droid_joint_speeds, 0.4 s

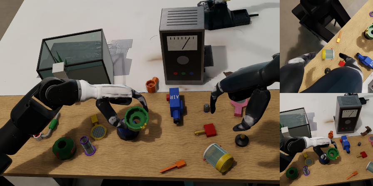R joints -61 -69 48 -10 16 -10 53, 356 -222 208, -39 33 -86, 65 76 0, 51, tips -18 68 182, -20 140 190, -26 87 129, -44 91 126, -64 96 121. L joints -42 21 -30 1 21 10 -49, 417 -2 94, -43 -55 -72, 76 -65 4, 61, tips 9 84 159, 9 169 163, 19 114 109, 36 109 105, 54 114 103. Camera 12 -189 710, 60 23 -76, 19 -97 -14

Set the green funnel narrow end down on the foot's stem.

[0.00, 0.00, 0.00, 0.00, 0.00, 0.00, 0.00, 0.34, 0.000, 0.000, 0.000, 0.000, 0.000, 0.000, 0.000, 0.000, 0.000, 0.000, 0.000, 0.000, 0.000, 0.000, 0.000, 0.11, 0.04, 0.21, 0.04, -0.22, 0.12, -0.01, 0.79, 0.000, 0.000, 0.000, 0.000, 0.000, 0.000, 0.000, 0.000, 0.000, 0.000, 0.000, 0.000, 0.000, 0.000, 0.000]
